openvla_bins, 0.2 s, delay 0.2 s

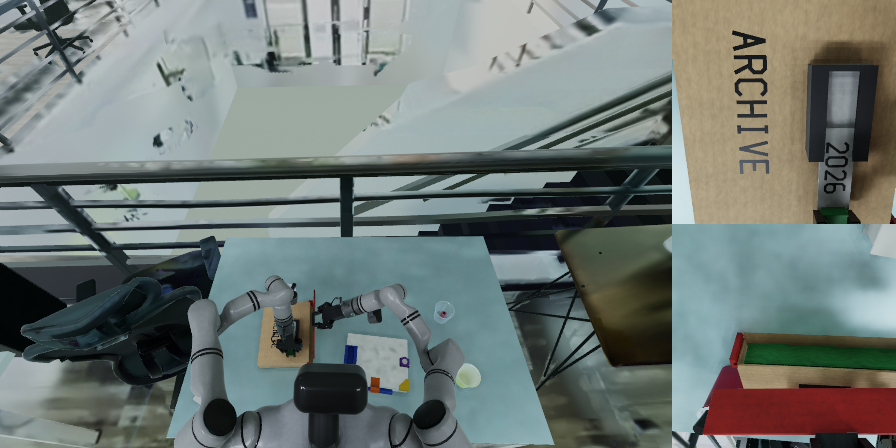R -67 331 1119, -75 39 54, 2 82 -57, 35. L -158 451 1123, 4 82 57, 100 -4 -1, 20. Camera 1233, -3 -62 -78

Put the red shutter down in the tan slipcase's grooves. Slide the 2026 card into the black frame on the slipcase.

126 131 132 128 128 128 0 128 128 128 128 128 128 70
